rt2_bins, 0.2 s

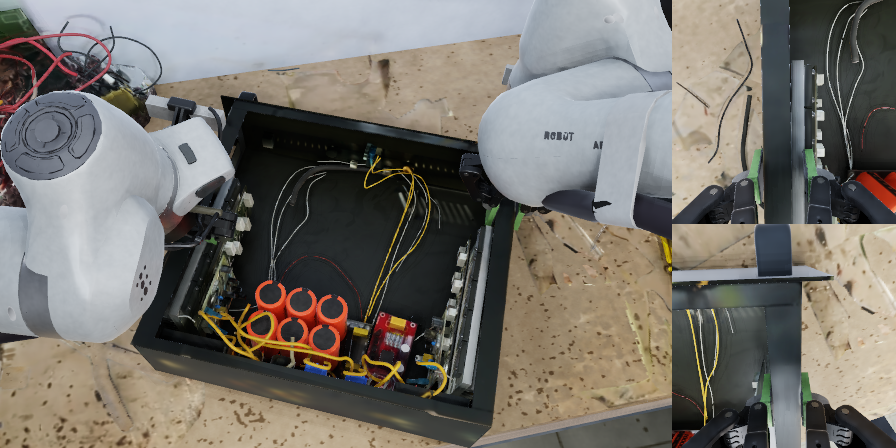R 543 -246 107, -6 1 -100, -41 -91 1, 25. L 591 129 111, 29 -12 -95, -39 -92 0, 37. Camera 204 30 771, 48 -9 -87, -19 -98 0

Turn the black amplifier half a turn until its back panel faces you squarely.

0 130 128 128 128 128 130 255 127 128 128 128 128 130 255
